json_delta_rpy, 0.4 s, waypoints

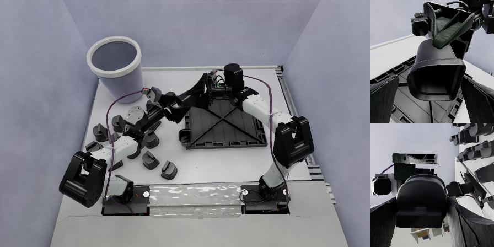R 331 21 286, 13 97 -23, -16 -21 -97, 62. L 315 58 280, 60 -78 18, -79 -55 27, 86. Camera -169 45 960, 49 0 -87, -2 -100 -1

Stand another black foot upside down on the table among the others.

{"right": {"position": {"x": 52.6, "y": -14.8, "z": -45.5}, "rotation": {"roll": -17.9, "pitch": -22.4, "yaw": 1.1}, "grip": 0.25}, "left": {"position": {"x": -32.8, "y": 65.2, "z": -51.6}, "rotation": {"roll": 8.2, "pitch": 21.1, "yaw": 7.2}}}
